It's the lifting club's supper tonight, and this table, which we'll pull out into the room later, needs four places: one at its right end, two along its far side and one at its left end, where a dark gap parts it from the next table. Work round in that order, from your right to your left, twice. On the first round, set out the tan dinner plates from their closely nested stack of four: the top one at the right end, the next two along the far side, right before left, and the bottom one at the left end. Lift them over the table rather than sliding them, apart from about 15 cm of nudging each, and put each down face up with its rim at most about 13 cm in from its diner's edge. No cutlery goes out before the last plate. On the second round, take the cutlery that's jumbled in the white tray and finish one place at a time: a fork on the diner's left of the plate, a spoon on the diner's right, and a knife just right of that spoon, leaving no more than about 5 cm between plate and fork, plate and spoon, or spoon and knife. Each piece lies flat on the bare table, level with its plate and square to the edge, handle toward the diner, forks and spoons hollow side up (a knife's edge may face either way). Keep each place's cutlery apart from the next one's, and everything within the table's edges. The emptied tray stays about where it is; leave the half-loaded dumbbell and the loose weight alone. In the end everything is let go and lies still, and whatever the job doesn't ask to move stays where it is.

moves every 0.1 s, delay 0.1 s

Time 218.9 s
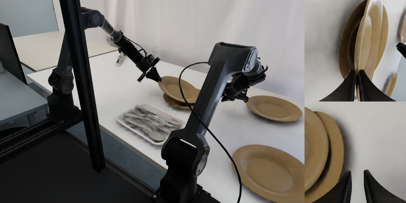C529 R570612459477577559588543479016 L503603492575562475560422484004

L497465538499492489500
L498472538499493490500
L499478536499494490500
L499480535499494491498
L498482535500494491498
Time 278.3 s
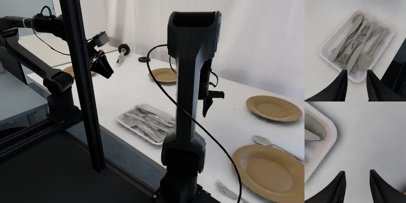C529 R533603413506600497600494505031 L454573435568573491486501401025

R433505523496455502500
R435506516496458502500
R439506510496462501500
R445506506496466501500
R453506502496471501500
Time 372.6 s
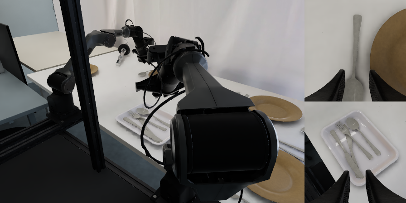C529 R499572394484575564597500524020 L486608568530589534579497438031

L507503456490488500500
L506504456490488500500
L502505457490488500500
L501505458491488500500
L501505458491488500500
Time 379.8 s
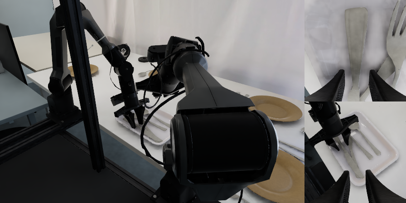C529 R499572394484575564597500524020 L478623423520596479572500570032

L498504500
L498504500
L498503500
L499502500
L499502500
L499502500501500501469
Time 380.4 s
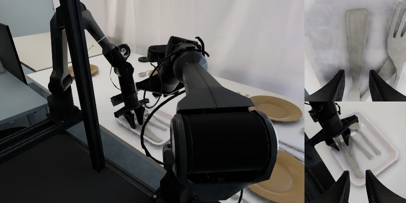C529 R499572394484575564597500524020 L478624423519596479572501570032

L499502500501500501469
L498501500500501502485
L498501500500500502487
L498501499500501502487
L498501499500500501487
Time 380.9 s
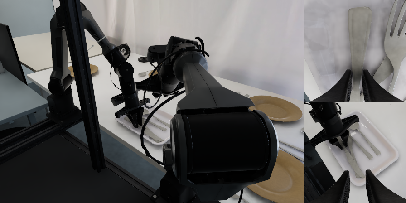C529 R499572394484575564597500524020 L478624423520596480571499570014

L498494500
L498487500
L491481502
L487475504
L481473507
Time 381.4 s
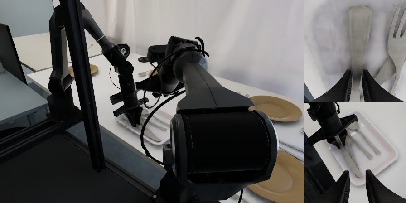C529 R499572394484575564597500524020 L476622423517597481572502569014

L476474510
L475477511
L479480511
L483482509500499497490
L492486507500499497490
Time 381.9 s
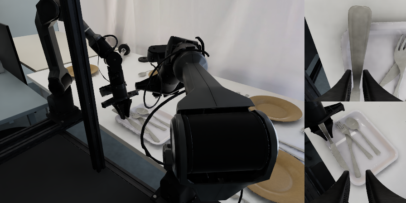C529 R499572394484575564597500524020 L465615426516597480572503569014

L494487506500500497490
L495488505500499496490
L494488505500499496490
L495489505500499496490
L496489505500500496490
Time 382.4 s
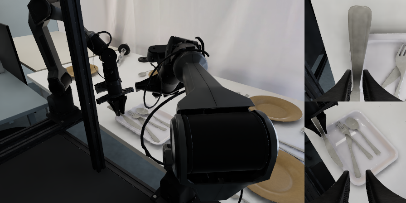C529 R499572394484575564597500524020 L460612427515597480572503569014

L497489505500500496490
L497489505500500496490
L498490504500500496490
L500492503500500496490
L502493502501500496490
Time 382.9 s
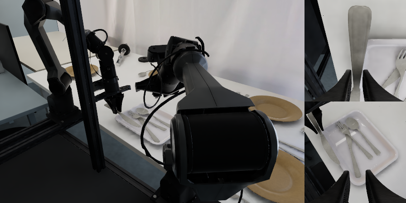C529 R499572394484575564597500524020 L458611428515597479572503570014

L504493502501500496490
L504493502500500496490
L505493502500500496490
L504495501500500497490
L502497500
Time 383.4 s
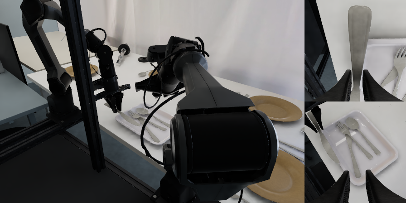C529 R499572394484575564597500524020 L458610429517597480572502569014

L502498500
L502499500
hold
hold
L505499514503504498506
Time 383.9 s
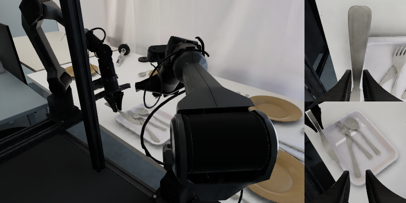C529 R499572394484575564597500524020 L458609429518596480572501569014

L508498529507508497500
L511497538510512496500
L512497542511514496500
L510498543511515497500
L510497543511515498500
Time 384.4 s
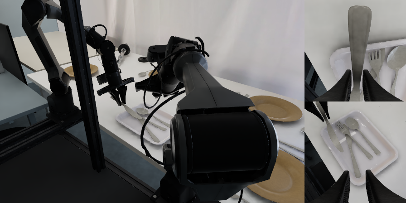C529 R499572394484575564597500524020 L462608441522597487579490561014

L509497542511514498500
L509497543511514499500
L508496543511514499500
L507495543511514499500
L507495544511514499500
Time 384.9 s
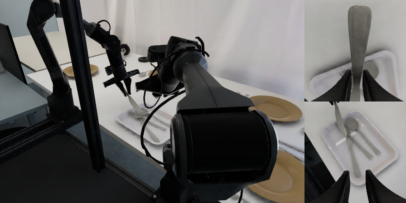C529 R499572394484575564597500524020 L466605458525597496587479544014

L506495544511514499500
L506494544511513499500
L505493544511513499500
L505493544511513500500
L504493544511513500500
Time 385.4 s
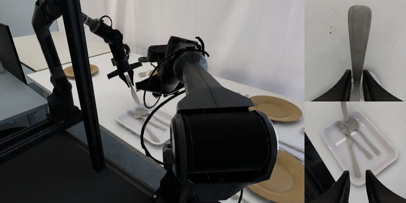C529 R499572394484575564597500524020 L468602476529596505592471526014

L504493544511513500500
L503493545511513500500
L503493545511513501500
L502494545511513501500
L502494545512513501500
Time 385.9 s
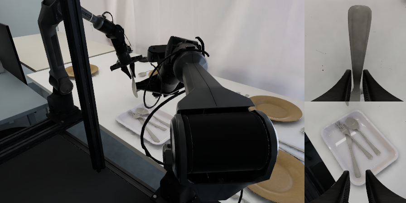C529 R499572394484575564597500524020 L469599493532594513594467506014

L501494546512512501500
L502493546512512501500
L502493548513512501500
L502493548513512501500
L501492549513512501500
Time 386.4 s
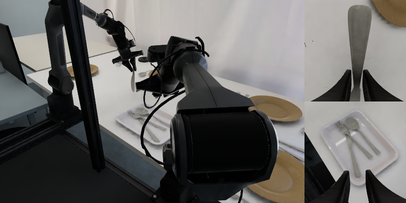C529 R499572394484575564597500524020 L469597511534592520594469486014

L501492549513511501500
L501492549513511501500
L502492548513511501500
L501492548514511501500
L501492548514510501500
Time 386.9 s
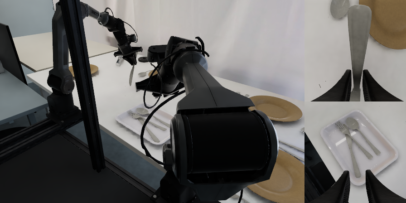C529 R499572394484575564597500524020 L468594529536589528590474466014

L501492548514510502500
L501493549514510502500
L501493549514510502500
L500495549514510502500
L500496549514510502500
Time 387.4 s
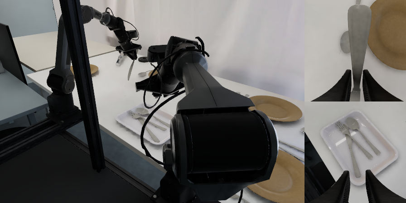C529 R499572394484575564597500524020 L468593547539585537584484449014

L500498547514510502500
L500500546514509502500
L501503542513508502500
L502505539512506501500
L507511532508504501500
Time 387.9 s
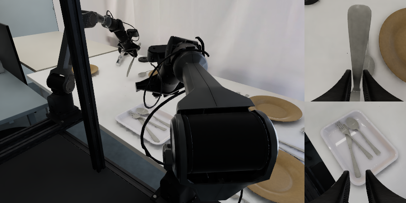C529 R499572394484575564597500524020 L467594564542580544577495436014

L512515527506502500500
L517517525504500499500
L521517525503500499500
L522521524
L521524523
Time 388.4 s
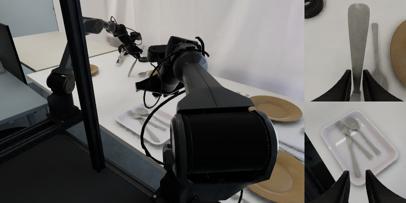C529 R499572394484575564597500524020 L472601574543577547575499433015

L520528520
L519529518
L517531516
L516532515
L514530512
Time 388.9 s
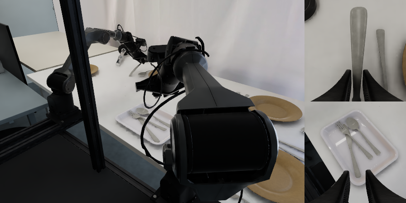C529 R499572394484575564597500524020 L479612582543577547574499433015

L512529510
L510525508
L508523506
L506515504
L505508502
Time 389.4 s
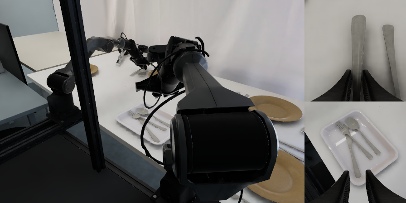C529 R499572394484575564597500524020 L481623585543578546574499433015

L505502502
L505499502
L505499502
L504499503
L504499503502499499516
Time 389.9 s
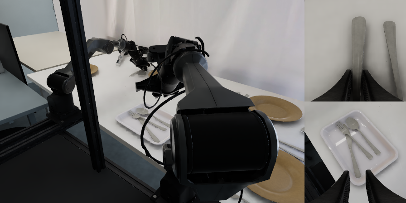C529 R499572394484575564597500524020 L482625585542578546574499433015

L503499502501499500516
L501499501501500500509
hold
L499502499
L499502499
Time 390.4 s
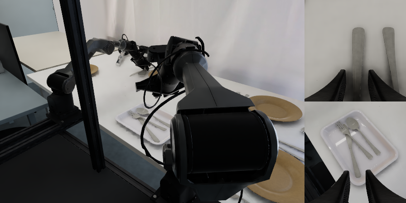C529 R499572394484575564597500524020 L483624586543577548575500434029

L499490499
L498477499
L499461499
L499446501
L498454502
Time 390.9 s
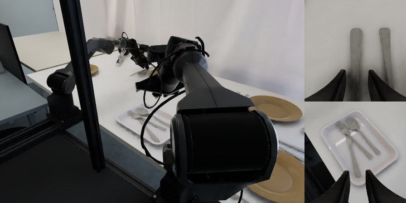C529 R499572394484575564597500524020 L483620585542578546574499433029

L497470502
L496487501
L495495500
L496495501
L496495501
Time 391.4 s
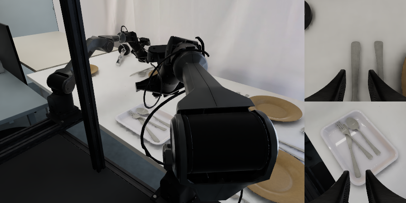C529 R499572394484575564597500524020 L484611586543577547574500433029

L496495501
L498495501
L499495501
L500496500
hold
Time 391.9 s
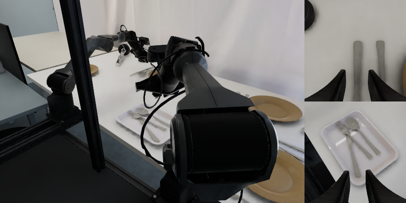C529 R499572394484575564597500524020 L483610586542577547575500434029

hold
L500502500
L500502500
L500502500
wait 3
L505502495499501501500
L518502482498505503500
L538502460497512505500
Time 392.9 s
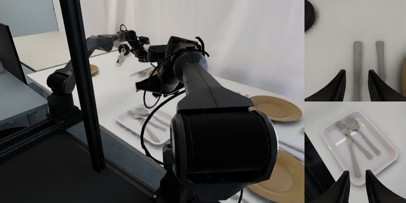C529 R499572394484575564597500524020 L483610586542578547575500433029

L557502434497520508500
L573501405496528511500
L577500382496534514500
L570500363497538516500
L543500403498527512500
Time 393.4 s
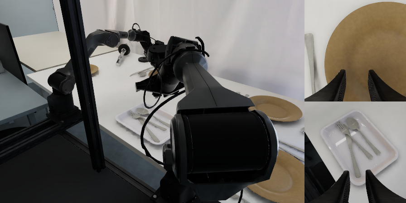C529 R499572394484575564597500524020 L506610554543586528551503414029

L532500396499529512500
L519501379499533515500
L508501353499541518500
L505500390499531513500
L492500391499532512500
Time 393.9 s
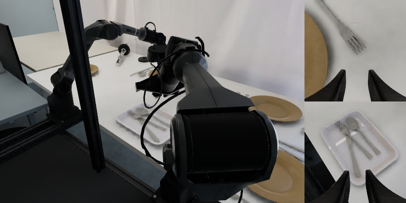C529 R499572394484575564597500524020 L518609503533594507505506400029

L474501391500534514500
L458502382501539516500
L450501384502540515500
L447501402502537513500
L448501426502531511500
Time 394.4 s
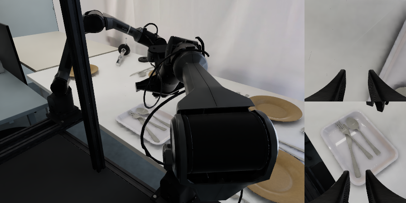C529 R499572394484575564597500524020 L506608457515599495456502410029

L456501450502524509500
L468501470502516506500
L482501485501509504500
L490502494501505502500
L494502497500503502500
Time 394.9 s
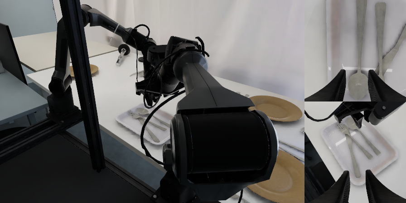C529 R499572394484575564597500524020 L494607441506600494435499424029

L495502498
L495502498
L495502498
L496502499
L497501499
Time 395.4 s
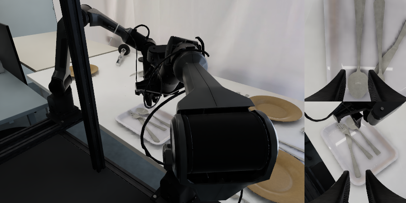C529 R499572394484575564597500524020 L493608441505600494434499425029

hold
hold
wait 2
L501511498500500500496
L502521496
L503523496
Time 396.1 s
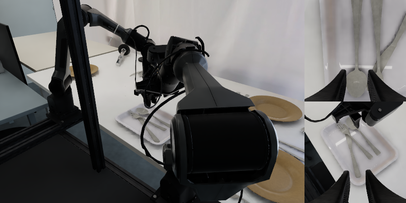C529 R499572394484575564597500524020 L492609440504600494433498425027

L504525497500499500495
L504523498500499500495
L504521498
L504519499
L503514499
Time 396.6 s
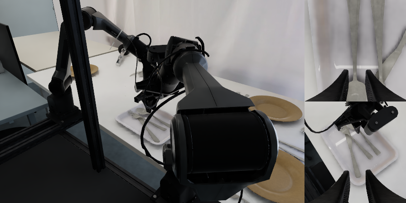C529 R499572394484575564597500524020 L492616439504600494433498426022

L503512499
L503513499
L503514499
L502515499
L502514499
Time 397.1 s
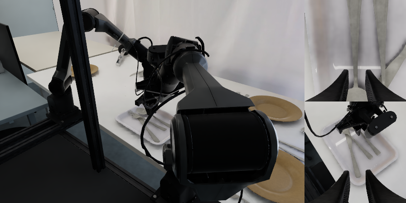C529 R499572394484575564597500524020 L493619439504600494432498426022

L502511499
L502508499
L501507500
L501506500
L501505500
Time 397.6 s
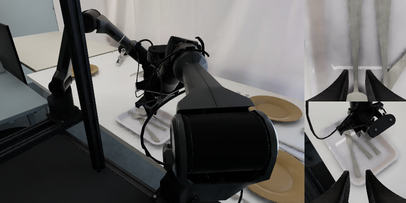C529 R499572394484575564597500524020 L493621439504600494432498426022

L501503499
hold
hold
hold
hold
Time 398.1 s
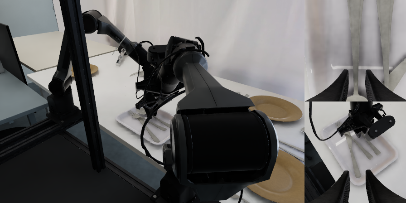C529 R499572394484575564597500524020 L493622439504600494433498426022

L500500500500500500479
L500500500500500500479
L500500500500500500493
hold
hold
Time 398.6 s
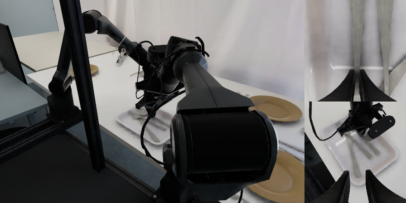C529 R499572394484575564597500524020 L493622439504600494433498425006

hold
L500493500
L500487500
L500479500
L502471500
L503459500
L503453501
L501464501
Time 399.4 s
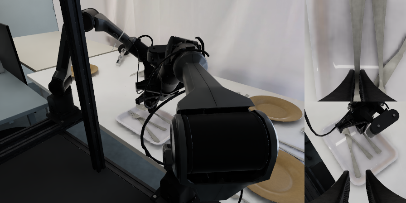C529 R499572394484575564597500524020 L493615439503600494433497425006

L500478502
L500488502
L501491502
L501491502
L502491503
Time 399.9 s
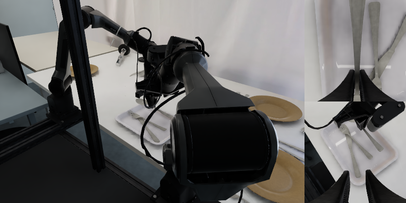C529 R499572394484575564597500524020 L493610438503600494434497425006

L502493502
L501495502
L500497501
hold
hold
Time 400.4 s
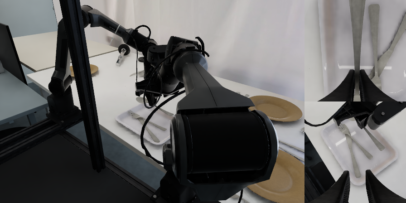C529 R499572394484575564597500524020 L494608438504600494433498425006

hold
hold
L492499512500493500506
L484497523500486501500
L477497533500480502500
L474499536500478503500
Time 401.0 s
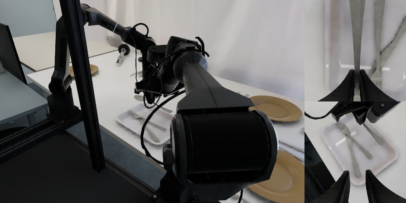C529 R499572394484575564597500524020 L491606442505600494440498420006

L472500535501478503500
L471500534501479503500
L471501534501479502500
L471501534501478502500
L470501533501478502500
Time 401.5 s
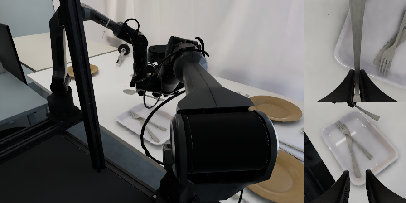C529 R499572394484575564597500524020 L481604457504600497467498406006

L470501533500478502500
L469501532500478502500
L469501532501479502500
L468501530501479502500
L468501530501478502500
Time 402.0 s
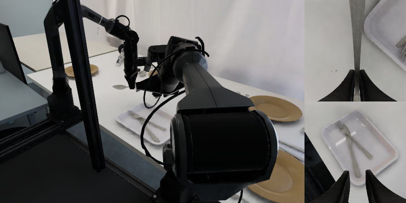C529 R499572394484575564597500524020 L469603471503600500498500400006

L467501530501478502500
L467501530501478502500
L466502529501478502500
L465502528501478502500
L465502527501478502500
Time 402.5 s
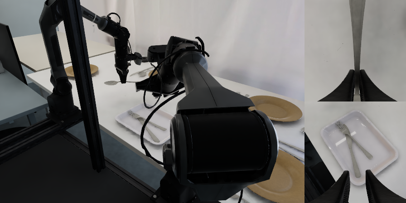C529 R499572394484575564597500524020 L457602484502600503529503404006

L465502526501478502500
L465502525501478501500
L464502525501478501500
L464502525501478501500
L464502525501479501500
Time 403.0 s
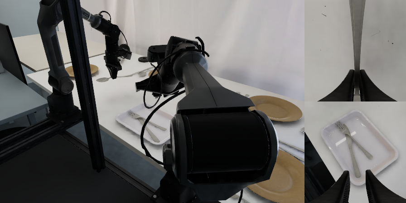C529 R499572394484575564597500524020 L444601495500600506557505418006

L463502524501479501500
L463502524501478501500
L464503524502478501500
L464503524502478501500
L464504524501478501500
